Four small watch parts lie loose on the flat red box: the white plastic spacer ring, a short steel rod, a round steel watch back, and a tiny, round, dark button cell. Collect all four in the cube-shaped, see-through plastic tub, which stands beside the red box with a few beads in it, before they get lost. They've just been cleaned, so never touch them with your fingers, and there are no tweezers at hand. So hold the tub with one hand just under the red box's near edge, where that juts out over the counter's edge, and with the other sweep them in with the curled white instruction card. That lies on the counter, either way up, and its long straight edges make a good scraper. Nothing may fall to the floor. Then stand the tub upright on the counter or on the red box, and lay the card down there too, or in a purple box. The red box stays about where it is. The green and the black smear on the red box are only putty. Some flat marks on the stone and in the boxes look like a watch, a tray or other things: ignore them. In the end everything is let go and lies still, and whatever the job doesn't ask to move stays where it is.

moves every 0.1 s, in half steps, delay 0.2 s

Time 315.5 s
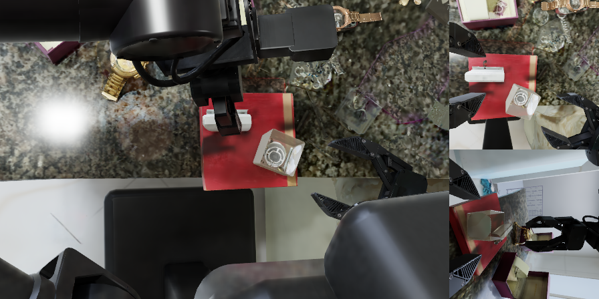C577 R572655260409522535536500593082e666599174 L537647280535593487504485401057e444562268

hold
hold
hold
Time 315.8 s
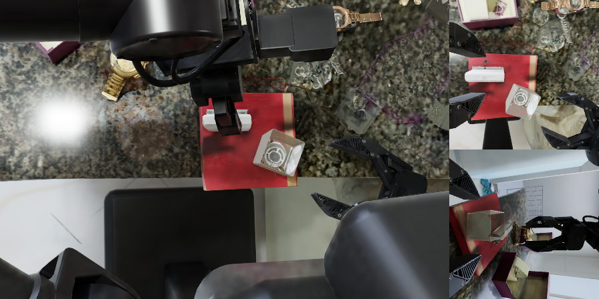C577 R572655260409522535536500593082e666599174 L537647280535593487504485401057e444562268

done
